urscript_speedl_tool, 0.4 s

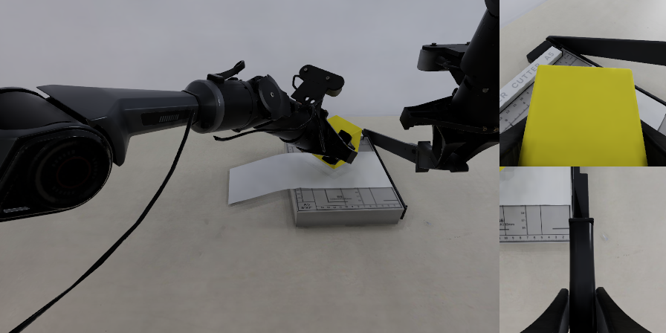R 261 280 360, 0 99 16, 100 0 2, 19. L 142 348 493, 65 60 47, 59 0 -81, 61. Camera 454, -1 63 77, 100 2 0

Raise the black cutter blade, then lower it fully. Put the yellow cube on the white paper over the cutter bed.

speedl(in_tool([0.000, 0.000, 0.000, 0.00, 0.00, 0.00]), a=5) # right
rq_move(255) # right
speedl(in_tool([-0.027, 0.005, 0.017, 0.00, -0.03, 0.00]), a=5) # left
rq_move(206) # left
